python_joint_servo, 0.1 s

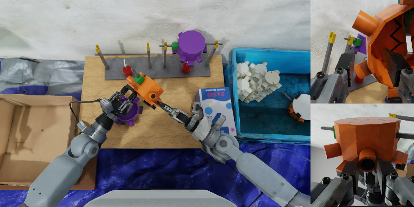R joints -68 41 -11 107 107 -9 -34, 371 -2 413, 52 84 16, 23 5 -97, 23. L joints 80 -46 -6 -105 -53 -24 20, 441 92 406, 76 -63 16, -65 -69 33, 38. Camera 143 1 1184, 28 1 -96, 0 -100 -2
right.servo_j([-1.190, 0.708, -0.196, 1.871, 1.873, -0.154, -0.589])
right.gripper.move(0.023)
left.servo_j([1.389, -0.809, -0.110, -1.836, -0.918, -0.417, 0.344])
left.gripper.move(0.038)

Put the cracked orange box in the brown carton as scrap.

right.gripper.move(0.000)
left.servo_j([1.380, -0.827, -0.115, -1.837, -0.907, -0.401, 0.334])
left.gripper.move(0.000)
